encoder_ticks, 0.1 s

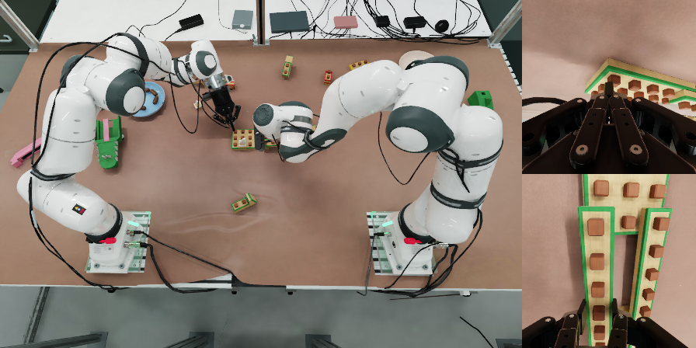R joints 60 24 -4 -123 -34 137 -6, 358 -115 50, 28 -26 -92, 96 3 29, 31. L joints -26 46 -3 -89 -35 104 -39, 432 118 40, -61 -30 -73, 46 -89 -1, 0. Camera -268 -27 1087, 42 2 -91, 0 -100 -2
2727,2324,2007,651,1664,3604,1977,31,1747,2573,2019,1031,1654,3235,1605,0

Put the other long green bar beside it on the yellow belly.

2728,2353,2010,678,1670,3607,1985,0,1744,2595,2019,1030,1645,3263,1603,0
